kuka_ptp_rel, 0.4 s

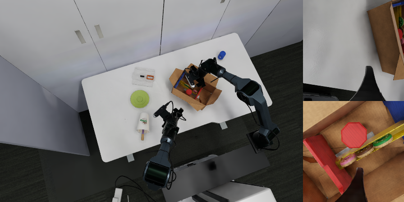R joints 21 136 -106 9 57 -82, 446 -95 150, 4 17 -98, 99 16 7, 65. L joints -38 82 -36 16 13 -77, 272 116 245, 46 -32 -83, 31 -81 49, 49. Camera 48 321 1455, 26 -9 -96, -32 -95 0

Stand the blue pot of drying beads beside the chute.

R: PTP_REL {A1 -6.63, A2 -2.95, A3 -3.17, A4 2.64, A5 1.95, A6 8.17}
R: GRIP(65.9)
L: GRIP(49.6)
